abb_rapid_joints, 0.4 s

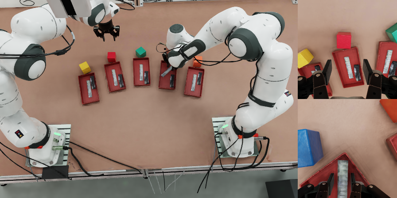R joints 25 25 11 -128 -11 151 91, 427 -198 15, -2 -1 -100, -73 -69 2, 36. L joints -48 20 15 -105 -6 124 -29, 521 164 198, 0 0 -100, -2 -100 0, 58. Camera -308 -25 1214, 40 -2 -92, -5 -100 0
T_ROB_R: MoveAbsJ [24.9,25.3,11.2,-128.3,-10.9,151.4,90.9], vmax, fine, tool0;
T_ROB_R: g_MoveTo 35.5;
T_ROB_L: MoveAbsJ [-47.8,20.0,15.3,-105.1,-6.2,124.1,-29.4], vmax, fine, tool0;
T_ROB_L: g_MoveTo 57.5;

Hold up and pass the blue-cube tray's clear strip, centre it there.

T_ROB_R: MoveAbsJ [25.1,25.4,11.1,-128.3,-11.1,151.7,92.1], vmax, fine, tool0;
T_ROB_R: g_MoveTo 0.0;
T_ROB_L: MoveAbsJ [-48.6,18.8,15.1,-106.9,-5.5,125.7,-30.1], vmax, fine, tool0;
T_ROB_L: g_MoveTo 57.7;
